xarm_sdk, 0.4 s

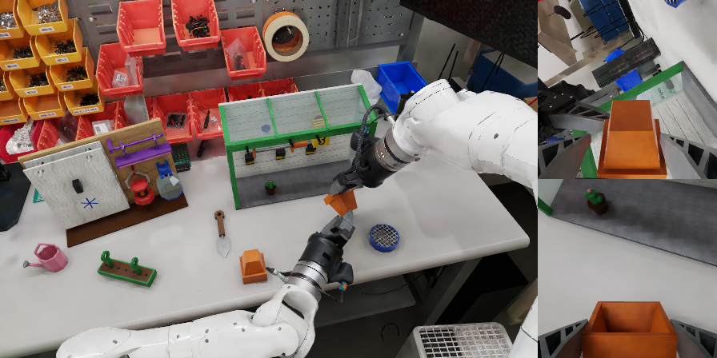R 540 -186 131, 27 41 -87, 48 -84 -25, 55. L 494 -170 106, 84 -55 0, 27 41 -87, 46. Camera -8 10 774, 69 -3 -73, -8 -100 -3
right.set_servo_cartesian([540.4, -185.6, 131.2, -163.8, -25.1, 22.9])
right.set_gripper_position(560)
left.set_servo_cartesian([494.2, -169.9, 106.1, -90.2, 29.5, -123.4])
left.set_gripper_position(473)

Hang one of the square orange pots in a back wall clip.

right.set_servo_cartesian([550.2, -183.8, 128.0, -165.2, -28.4, 21.7])
right.set_gripper_position(142)
left.set_servo_cartesian([461.3, -131.0, 105.6, -97.4, 20.5, -126.3])
left.set_gripper_position(479)
